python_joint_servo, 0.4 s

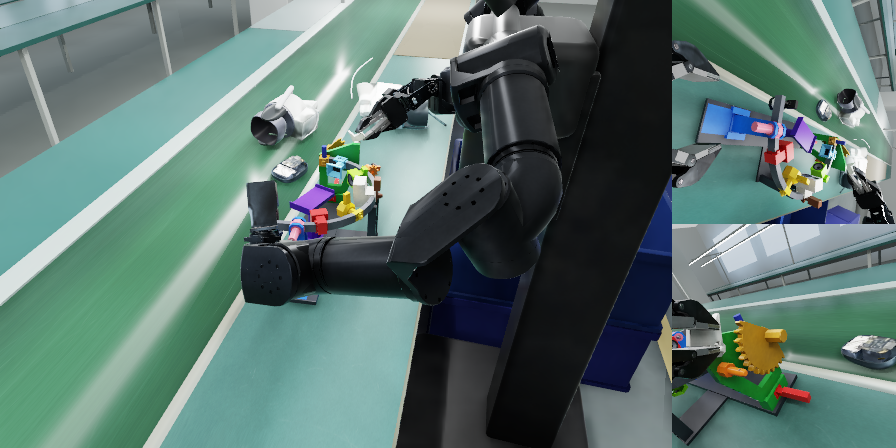R joints 46 -29 -23 -127 -142 29 -35, 308 -245 214, 67 56 -49, -56 -6 -83, 18. L joints 25 75 -3 -105 42 -1 -49, 359 301 201, 26 -79 -55, -94 -33 3, 64. Camera 52 989 788, 21 -79 -57, -97 -26 0
right.servo_j([0.795, -0.515, -0.398, -2.224, -2.477, 0.498, -0.609])
right.gripper.move(0.018)
left.servo_j([0.441, 1.316, -0.044, -1.825, 0.731, -0.021, -0.862])
left.gripper.move(0.064)

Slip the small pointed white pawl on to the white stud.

right.servo_j([0.685, -0.628, -0.340, -2.318, -2.665, 0.197, -0.989])
right.gripper.move(0.004)
